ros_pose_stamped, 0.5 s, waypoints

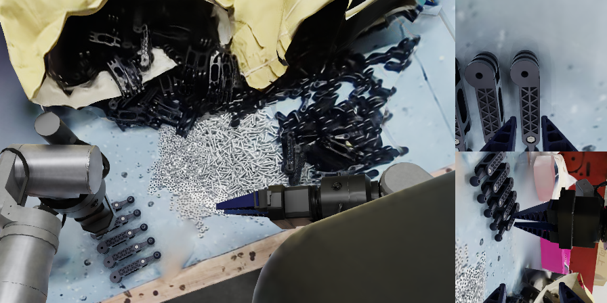R 298 -6 130, 28 91 -31, 9 29 95, 40. L 398 194 33, 0 1 -100, 99 11 0, 20. Camera 126 56 998, 29 -11 -95, -36 -93 0
right_pose: {position: {x: 0.2983, y: -0.0064, z: 0.1302}, orientation: {x: 0.123, y: 0.799, z: 0.581, w: 0.088}}
right_gripper: {position: 0.0399}
left_pose: {position: {x: 0.3975, y: 0.1938, z: 0.0329}, orientation: {x: -0.669, y: -0.743, z: -0.001, w: 0.003}}
left_gripper: {position: 0.0203}

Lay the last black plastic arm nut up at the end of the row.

right_gripper: {position: 0.0402}
left_pose: {position: {x: 0.3728, y: 0.1850, z: 0.1113}, orientation: {x: -0.667, y: -0.745, z: -0.003, w: 0.000}}
left_gripper: {position: 0.0503}
